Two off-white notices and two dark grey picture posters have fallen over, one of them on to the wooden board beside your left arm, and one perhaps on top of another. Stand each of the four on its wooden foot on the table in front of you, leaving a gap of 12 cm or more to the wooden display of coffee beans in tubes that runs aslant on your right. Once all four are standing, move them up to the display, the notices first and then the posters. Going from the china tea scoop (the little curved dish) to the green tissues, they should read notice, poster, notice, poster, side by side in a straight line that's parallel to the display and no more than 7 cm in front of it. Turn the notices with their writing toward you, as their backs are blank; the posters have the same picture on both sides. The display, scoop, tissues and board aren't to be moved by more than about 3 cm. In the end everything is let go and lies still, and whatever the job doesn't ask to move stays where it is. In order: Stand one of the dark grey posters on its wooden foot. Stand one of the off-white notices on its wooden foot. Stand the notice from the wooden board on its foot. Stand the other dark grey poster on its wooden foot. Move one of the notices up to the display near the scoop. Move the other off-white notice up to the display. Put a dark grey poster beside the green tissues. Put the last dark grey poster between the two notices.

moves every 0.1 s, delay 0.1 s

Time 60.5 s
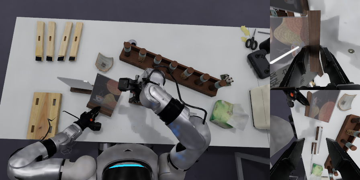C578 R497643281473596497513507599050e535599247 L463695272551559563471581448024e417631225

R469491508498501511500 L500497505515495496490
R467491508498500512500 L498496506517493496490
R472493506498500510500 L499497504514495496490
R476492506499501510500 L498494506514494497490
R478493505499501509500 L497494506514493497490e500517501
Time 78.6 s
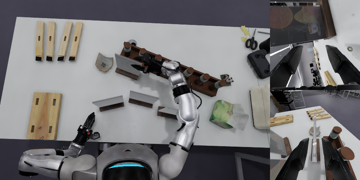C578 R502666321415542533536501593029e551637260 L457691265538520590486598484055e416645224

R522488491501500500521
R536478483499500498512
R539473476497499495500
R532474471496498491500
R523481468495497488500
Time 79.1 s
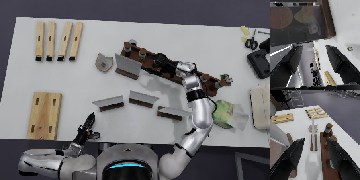C578 R518655316419546535538497592050e560631254 L457691265538520590486598484055e416645224

R518488466494497486500
R512495477495499490500
R511497475494499490500
R512495471494499488500
R518490465495499486500
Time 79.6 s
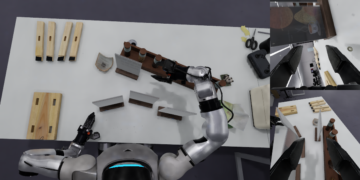C578 R525648304427561530535495594050e566622245 L457691265538520590486598484055e416645224

R517495463494499485500
R518497462493499484500
R518498463493499484500
R519506464492498484500
R521515464491498484500
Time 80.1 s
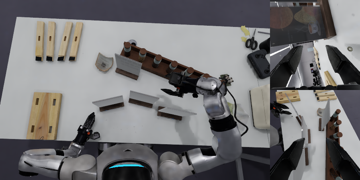C578 R532644288441577525531493595050e570617234 L457691265538520590486598484055e416645224

R520518467491498485500
R519522469492497486500
R517526471492497487500
R516527473492497488500
R513523479493497490500
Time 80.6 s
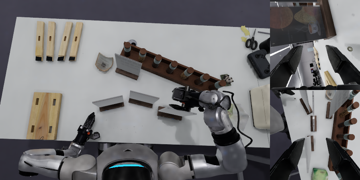C578 R540651275456589516525496597050e573618227 L457691265538520590486598484055e416645224

R510522485494498491500
R507521489495498492500
R505519492495499493500
R505517494496500495500
R505514495496500496500
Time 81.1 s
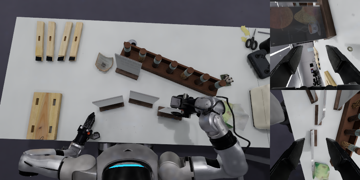C578 R543658270465593509522498598050e574619224 L457691265538520590486598484055e416645224

R505513495496500496500
R504512496497500496500
R504512496497500496500
R504512495497500496500
R504510497497501497500
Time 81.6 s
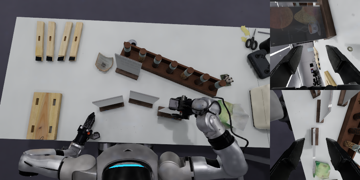C578 R543661268469595506520500598050e574619224 L457691265538520590486598484055e416645224

R503507498498501498500
R503505499
R503504499
R503504499
R503504499
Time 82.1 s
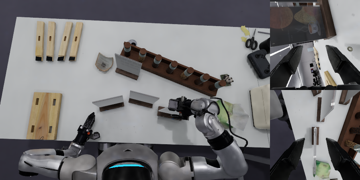C578 R544662268470595506520500598050e574619224 L457691265538520590486598484055e416645224

R502503500
R501502500
hold
hold
hold
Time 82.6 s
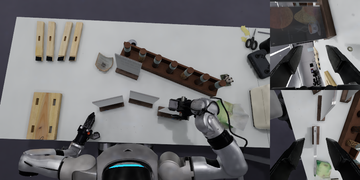C578 R544663268470595505521501598050e574620225 L457691265538520590486598484055e416645224

R497510502
R493520503
R490526501499498501487
R488525500499498501487
R491519500500498501492
R492514500
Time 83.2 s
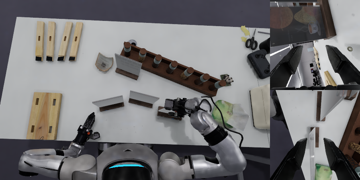C578 R542673269472596505520501598038e574620227 L457691265538520590486598484055e416645224

R495508499500499501462
R496503499500499501462
R497501498500500501476
R498500499500500501495
R498500498499500501495
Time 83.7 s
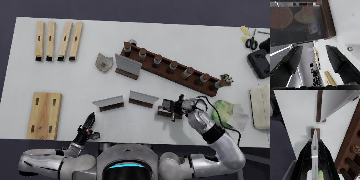C578 R541675269472596506520500598006e573620229 L457691265538520590486598484055e416645224

R498500498499499501495
R501492506
R504484514500500500495
R511484528502504500495
R516489539505507498495
R516493537504508499495
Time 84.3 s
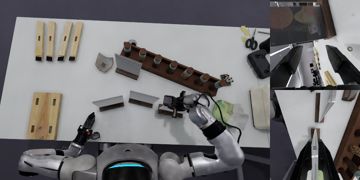C578 R543672276471595505523502597006e572620233 L457691265538520590486598484055e416645224

R516496536503507499495
R517497536502507500495
R516498536502506500495
R516496534502507500495
R515496529502506500495
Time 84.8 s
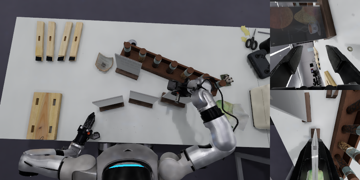C578 R548672291471596507531502595006e568621242 L457691265538520590486598484055e416645224

R513496525502505499495
R510495516502503499495
R508495514
R508497513501502500495
R506497512
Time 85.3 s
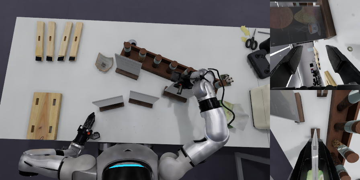C578 R550673297472596508534503594006e565623248 L457691265538520590486598484055e416645224

R506497510502502499495
R505498509
R504499508502502499495
R504500508
R504501507
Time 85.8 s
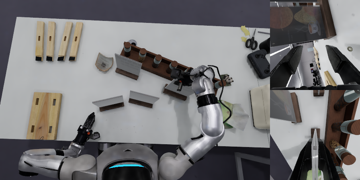C578 R551674300472596508536502593006e563624250 L457691265538520590486598484055e416645224

R503502507
R502500506
R502499504
R502500503
R502500502
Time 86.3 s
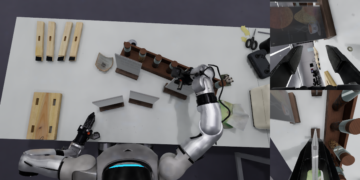C578 R552674301472596509537502593006e562625251 L457691265538520590486598484055e416645224

R502499502
R502499502
R502500502
R502500502
R501499502501500500525
R501499502500500500525
R501499500499500500519
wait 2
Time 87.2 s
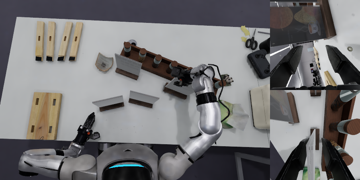C578 R552675302472596510537501593029e562625251 L457691265538520590486598484055e416645224

hold
hold
R503487499500500500521
R507475498501500500521
R507459497500500498512
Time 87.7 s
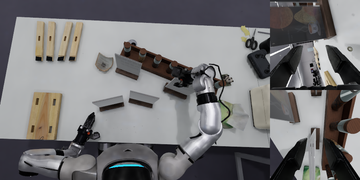C578 R553671301472596510536501593049e561623251 L457691265538520590486598484055e416645224

R505451496499500497500
R485455496498498492500
R468465494496497489500
R459477493495496488500
R461485493495497489500
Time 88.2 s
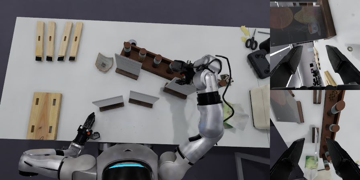C578 R544651300483598508531498595050e555614251 L457691265538520590486598484055e416645224

R466489493496498490500
R464491492496498491500
R463493491496498491500
R464494491496499492500
R465501490496500493500
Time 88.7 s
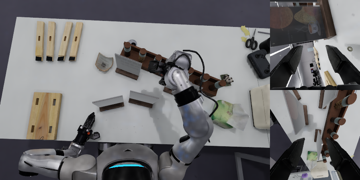C578 R527646297498600504524496597050e541606253 L457691265538520590486598484055e416645224

R466508489496501494500
R467512488497501495500
R467514487498501495500e472496499
R469515487498500496500e473498498
R474517488498501497500
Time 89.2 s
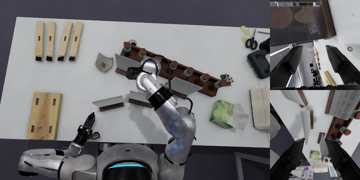C578 R511651291506600500522499598050e529604253 L457691265538520590486598484055e416645224

R483514492498502498500
R487513494
R491514496499501498500
R494514497
R496513497
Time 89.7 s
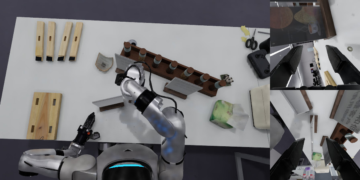C578 R504657288509600498522500598050e523605253 L457691265538520590486598484055e416645224

R497510498
R498510498
R498509498499501498500
R498509498e492501499
R498508498e492501499
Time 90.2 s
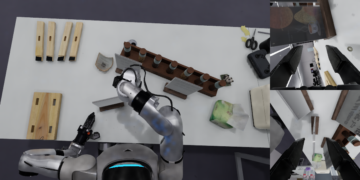C578 R503660286510599497521501598050e521606254 L457691265538520590486598484055e416645224

R500505501
R502502502
R503501502
R503500502
R503500502
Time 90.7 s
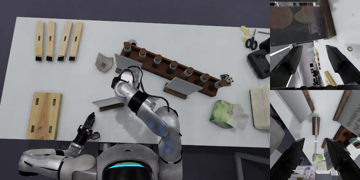C578 R502662286510599496522501598050e520606254 L457691265538520590486598484055e416645224

R503500502
R503500502
R502500501
hold
hold
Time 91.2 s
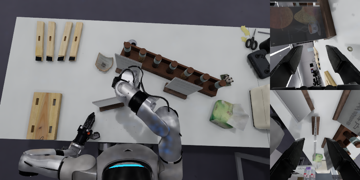C578 R502662286510599497523501597050e520607254 L457691265538520590486598484055e416645224

hold
hold
R500511500
R500522500
R500528498499500500487
R500526497500500500487
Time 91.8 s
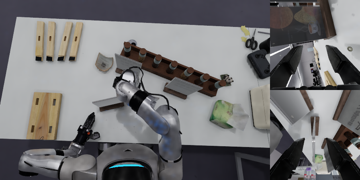C578 R503668287511599497524500597045e521609255 L457691265538520590486598484055e416645224

R499520497500500500492
R499516497
R498509498500499500462
R498504497499499501462
R498501498499499501476
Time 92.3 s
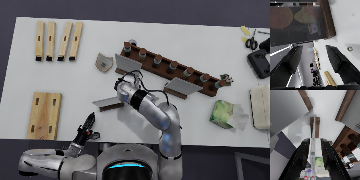C578 R504673286511599497525500597006e522612258 L457691265538520590486598484055e416645224

R498501499499499500495
R498501499499499500495
R498500499499499500495
R506492495
R515483492
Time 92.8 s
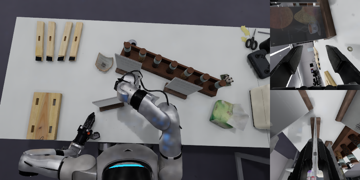C578 R504673286510599497524501597006e524611257 L457691265538520590486598484056e416645224

R528483488
R535489487501501499495
R538496485
R537498485500501499495
R538499485
